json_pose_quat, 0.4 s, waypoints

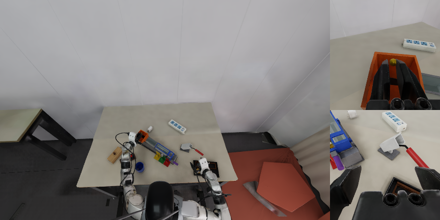R 290 -222 132, 79 38 -47, 43 -90 -1, 81. L 475 194 183, 88 -42 -25, -42 -91 4, 10. Camera -47 -39 1093, 65 4 -76, 3 -100 -3
{"right": {"position": [0.290, -0.222, 0.132], "rotation": [0.116, -0.837, -0.188, -0.500], "gripper": 0.081}, "left": {"position": [0.475, 0.194, 0.183], "rotation": [0.146, 0.773, -0.159, 0.596], "gripper": 0.010}}

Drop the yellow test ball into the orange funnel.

{"right": {"gripper": 0.080}, "left": {"position": [0.481, 0.183, 0.186], "rotation": [0.153, 0.763, -0.175, 0.603], "gripper": 0.003}}
